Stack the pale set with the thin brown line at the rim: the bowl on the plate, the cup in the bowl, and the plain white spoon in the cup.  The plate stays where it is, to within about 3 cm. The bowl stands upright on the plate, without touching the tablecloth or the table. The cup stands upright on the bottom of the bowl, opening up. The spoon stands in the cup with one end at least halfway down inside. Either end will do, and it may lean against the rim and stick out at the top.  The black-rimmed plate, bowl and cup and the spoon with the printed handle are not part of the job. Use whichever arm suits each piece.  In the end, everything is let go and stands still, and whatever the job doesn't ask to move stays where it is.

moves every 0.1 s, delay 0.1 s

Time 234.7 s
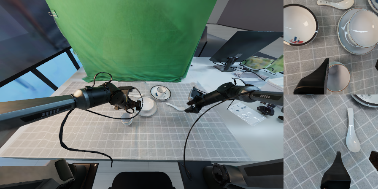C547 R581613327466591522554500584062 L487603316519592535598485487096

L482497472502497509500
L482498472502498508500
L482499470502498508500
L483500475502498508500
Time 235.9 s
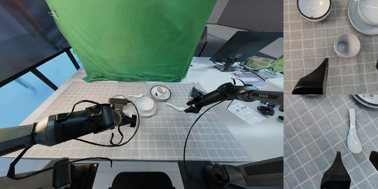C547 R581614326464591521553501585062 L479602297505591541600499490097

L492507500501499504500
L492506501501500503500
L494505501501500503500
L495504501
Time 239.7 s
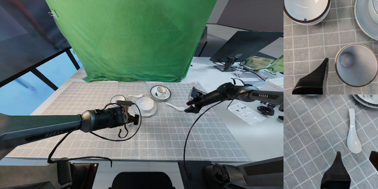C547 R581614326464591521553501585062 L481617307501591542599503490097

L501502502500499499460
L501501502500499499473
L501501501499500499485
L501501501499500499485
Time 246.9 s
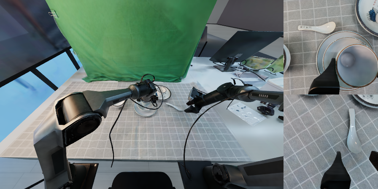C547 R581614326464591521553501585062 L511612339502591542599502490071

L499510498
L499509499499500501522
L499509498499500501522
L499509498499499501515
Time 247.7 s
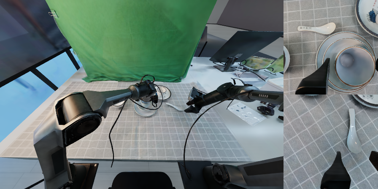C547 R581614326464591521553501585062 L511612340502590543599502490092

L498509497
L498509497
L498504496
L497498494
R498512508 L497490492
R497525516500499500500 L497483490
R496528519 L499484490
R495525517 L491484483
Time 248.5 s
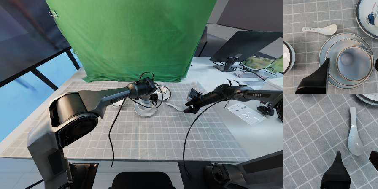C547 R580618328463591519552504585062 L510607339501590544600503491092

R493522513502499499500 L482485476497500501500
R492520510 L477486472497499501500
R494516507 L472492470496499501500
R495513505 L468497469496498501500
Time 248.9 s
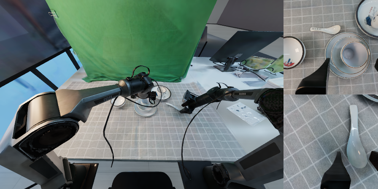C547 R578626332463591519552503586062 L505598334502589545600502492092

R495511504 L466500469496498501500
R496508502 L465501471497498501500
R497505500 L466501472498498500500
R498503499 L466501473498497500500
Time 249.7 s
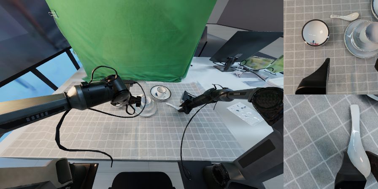C547 R577629333463591520551502586038 L483591317501590545600501495092

R500501499499500500485 L484505486
R500501499499500500485 L486507488497499501500
L488507489497499502500
L490508489497499502500
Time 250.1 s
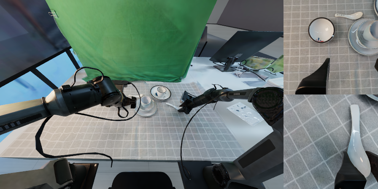C547 R577629334463591520551502586038 L478589314501589546600501496092

L490508489496499502500
L490508490496499502500
L492509491496500502500
L492509491496500502500
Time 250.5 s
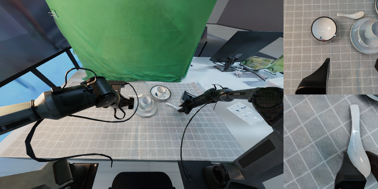C547 R577629334463591520551502586038 L476588313501589546600501496092

L493509490496499501500
L494509492496499501500
L496510493496499502500
L497511494496499502500
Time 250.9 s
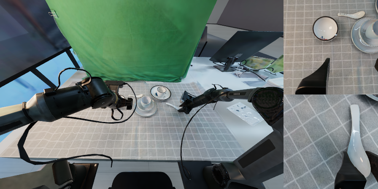C547 R577629334463591520552502586038 L474588312502589546600500496092

L498511494496499502500
L497511494496499502500
L497511494496500502500
L497511494496499502500
L498510494496499502500
L498510494496499501500
L498510495496499502500
L498510495496500502500
L498510495496500501500
L499510495496500501500
L499510494496499501500
L499510495497499501500
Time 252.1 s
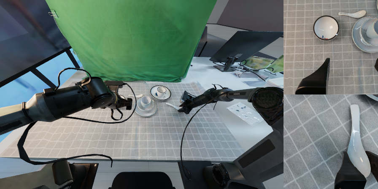C547 R577629334463591520552502586038 L474588312501589546600501496092

L499510495497499501500
L499510495496499501500
L499509495497499501500
L499509495497499501500
L499509495497499501500
R499489499 L499509495497499501500
R498478499 L499510495497499501500
R494461499502496497490 L499510495496500501500
R490446502506493494490 L499510495496500502500
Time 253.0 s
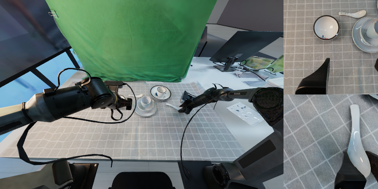C547 R576627332463591517550504586038 L474588311501589546600501496092

R488442504509489490490 L499509496497500502500
R486446503510486488490 L499509495497500501500
R485453502511485487490 L499509496497499501500
R485457502511484486490 L499509496497499501500
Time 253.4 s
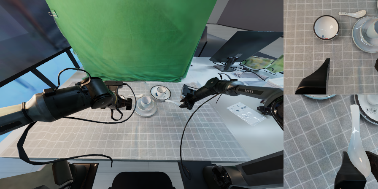C547 R572612333471594519537492593038 L474588311501589546600501496092

R484460502512484486490 L499510496497499501500
R484461502512484487490 L499510496497500502500
R484462502512484487490 L499510496497500502500
R484463503512484487490 L499510496497500501500
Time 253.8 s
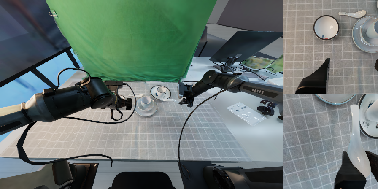C547 R566601332481595524515479597038 L474588311501589546600501496092

R483465503512484487490 L499510496497500501500
R483465502512484487490 L499510496497500502500
R482465502512484487490 L499509496497500501500
R481465502513484488490 L499509496497500501500
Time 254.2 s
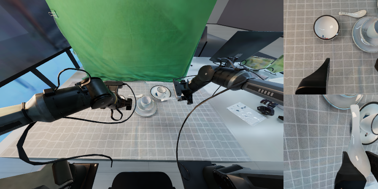C547 R561593332490595530490469595038 L474588311501589546600501496092

R481466502513484488490 L499509496497500501500
R480467502513484488490 L500509495497500501500
R479467502512484488490 L500509495497500501500
R478467502512484488490 L500508496497500501500
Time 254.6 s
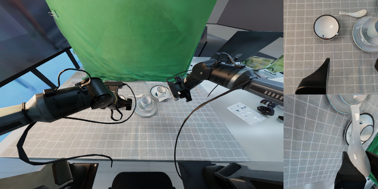C547 R554586332498592538466463587038 L474589311501589545600501496092

R477467502513484488490 L500507497497499501500
R476468502513484488490 L500507497497499501500
R475469501513483488490 L500507497
R473469501512483488490 L500507497
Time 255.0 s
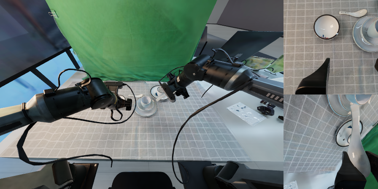C547 R546579333503588548444462574038 L473589311501589545600501496092

R470472501512483488490 L500507497
R467475502511483488490 L500507497
R466485502510484489490 L500506498
R468493503509486490490 L500505499
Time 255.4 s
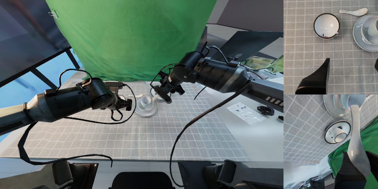C547 R535572332505581558426464556038 L474589311500590544600501497092

R473497503508488492490 L500504499
R482495503506492496490 L499504499
R488498504505495499490 L499503499
R491501504505496501490 L500503499
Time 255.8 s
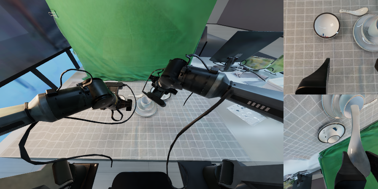C547 R528574332506578563416470545038 L474590311500590544600501497092

R491504503504496501490 L500503499
R492505503504497501490 L499503499
R492504502503497502490 L500503499
R493502502503498502490 L500503499
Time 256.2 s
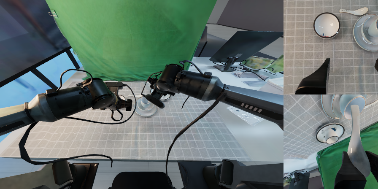C547 R526577333506576565414471542038 L474590311500590544600501497092

R495502502503498502490 L499503499
R495503502502499503490 L500503499
R496501502502499503490 L500503499
R496498502502499503490 L500503499
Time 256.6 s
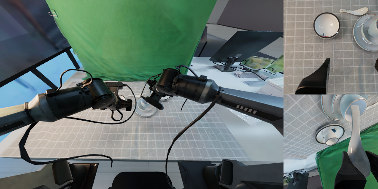C547 R526579333506576565413472541038 L474590311500590544600501497092

R497496502502499503490 L500503499
R497495502502499503490 L500503499
R497495502502499503490 L500503499
R496495501502499503490 L500502499
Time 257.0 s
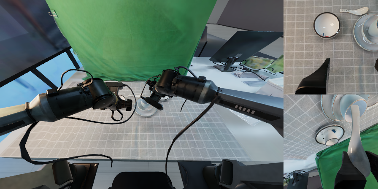C547 R525580333506576565413471541038 L474590310500590543600502497092

R497495501502499503490
R497495501502499503490
R497495502502499503490
R497494502502499503490
R497494502502499503490
R496494501502499503490
R496495501502499503490
R497494501502499503490
R497494502502499503490
R496493515502499503490
R494492527502499503490
R493496535502499503490
R494502536502499503490
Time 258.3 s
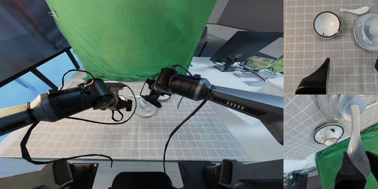C547 R525581337506576565413472541038 L473590310500590543600502497092

R493513523502499503490
R492521511502498503490
R491524503502499504490
R492522500503499504490
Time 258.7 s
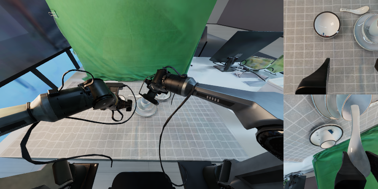C547 R523588344506576565413472541038 L474590310500590543600502497092

R492518500503499504490
R493507500503499503490
R493504501502499503490
R494504500502499503490
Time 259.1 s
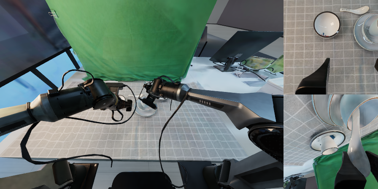C547 R523595343506575565413472541038 L473590310500590543600502497092

R494505500502499503490
R494505500502499503490
R494502501502499503490
R495501501502499504490
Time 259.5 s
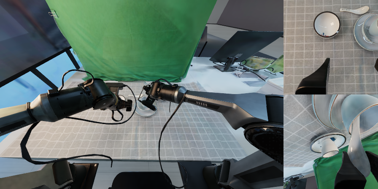C547 R522598343507575565413472541038 L474590310500590543600502497092

R495502500501499503490
R495503500501499503490
R495501500501499503490
R496499500501499503490
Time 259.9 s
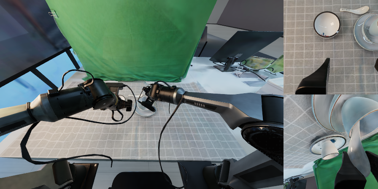C547 R522600343506575566413471541038 L474590310500590543600502497092

R496497501502499503490
R497496501502499503490
R497496501
R497496501
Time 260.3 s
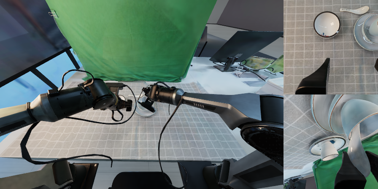C547 R521601342505575566413471540038 L474590310500590543600502497092

R497495501
R497495501
R497495501
R497495501
R497495501
R498495500
R499496500
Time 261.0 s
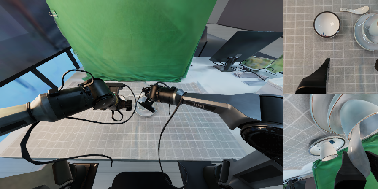C547 R520601343504575566413470540038 L474590310500590543600502497092

R500496500
R500495501
R500495501
R500495501501500501519
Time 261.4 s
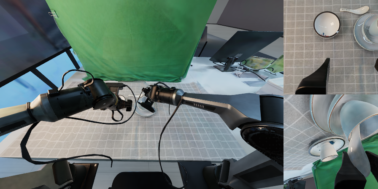C547 R520601342504575566413470540038 L474590310500590543600502497092

R500495501501500501519
R500495501501500501513
R500495501
R500495501
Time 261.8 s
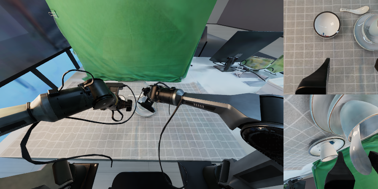C547 R520601342504575566413470540056 L474590310500590543600502497092

R500496500
R500497500
hold
hold
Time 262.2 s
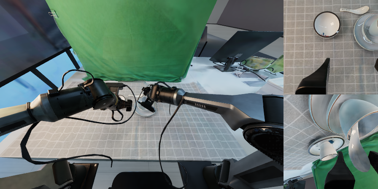C547 R520600342504575567413469539056 L474590310500590543600502497092

R501493497
R502486493
R503476486
R505470480
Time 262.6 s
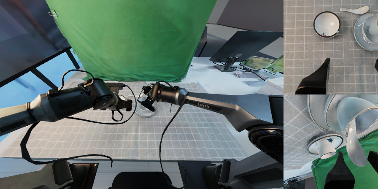C547 R520597342502574568414467539056 L474590310500590543600502497092

R511467471499499500500
R517466465500498501500
R518477467501498502500
R517489473
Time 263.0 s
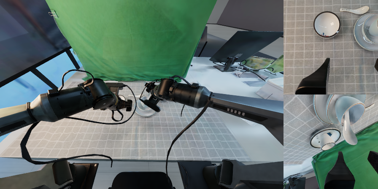C547 R523584334499572569414464536056 L474590310500590543600502497092

R514497480500499500500
R512498484
R509498487500499500500
R507499491
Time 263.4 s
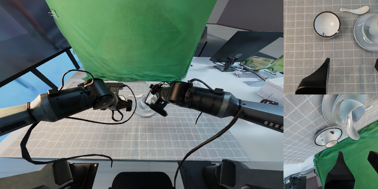C547 R528581327497571570414462535056 L474590310500590543600502497092

R506500493
R505500493
R505499492
R504500493
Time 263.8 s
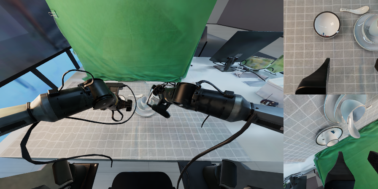C547 R530580325496571570414461534056 L474590310500590543600502497092

R505501494
R505501494499500499500
R504502495
R503502496
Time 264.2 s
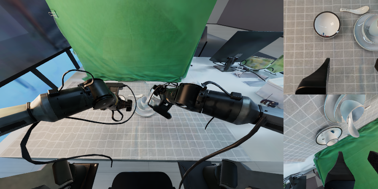C547 R530579324495570571414460533056 L474590310500590543600502497092

R502503497
R502504498
R502504498
R502504498
R502504497
R502504497
R502503498
R501502498
R501502498
R501502498
R501502499
R501502499
R501502499
R501502499
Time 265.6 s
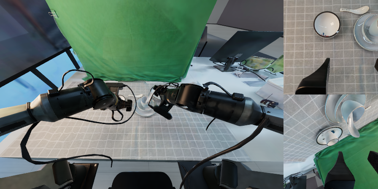C547 R530579323495571571414461533056 L474590310500590543600502497092

R501502499
R501502499
R501502499
R500502499
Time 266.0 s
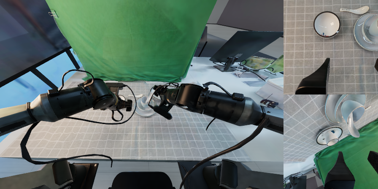C547 R530579323495571571414461533056 L474590310500590543600502497092

R500502499
hold
hold
hold
